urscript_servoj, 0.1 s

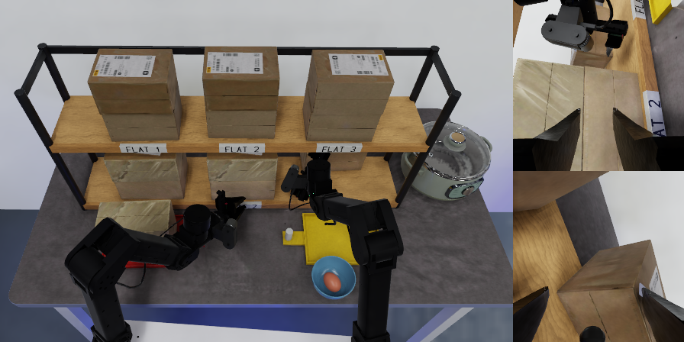R joints 16 114 66 26 8 -65, 545 -181 97, 90 11 -41, 43 -33 84, 88. L joints -37 97 38 49 3 82, 371 13 133, 74 -64 -21, -29 -1 -96, 30. Camera -246 -16 1084, 61 -1 -79, 2 -100 2
servoj([0.2786, 1.9822, 1.1479, 0.4576, 0.1384, -1.1361]) # right
rq_move(7) # right
servoj([-0.6417, 1.6928, 0.6680, 0.8581, 0.0446, 1.4323]) # left
rq_move(171) # left

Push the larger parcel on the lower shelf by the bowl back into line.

servoj([0.2855, 1.9847, 1.1200, 0.4003, 0.1483, -1.1366]) # right
rq_move(9) # right
rq_move(170) # left
